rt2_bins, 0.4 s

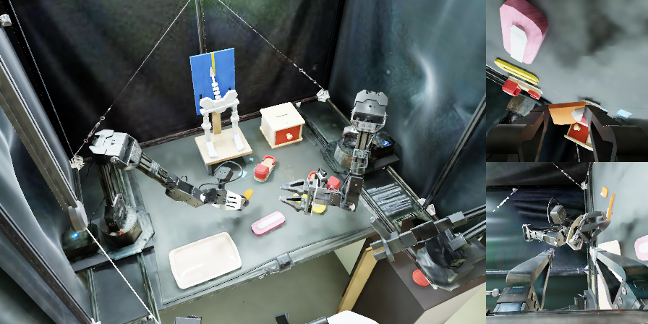R -163 -64 182, 60 80 0, 0 0 -100, 54. L -73 45 79, 18 -76 -62, 76 51 -41, 34. Camera -826 349 1153, 63 -26 -73, -38 -92 0

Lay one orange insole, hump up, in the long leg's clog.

0 128 128 128 128 128 128 33 152 132 110 169 93 112 164
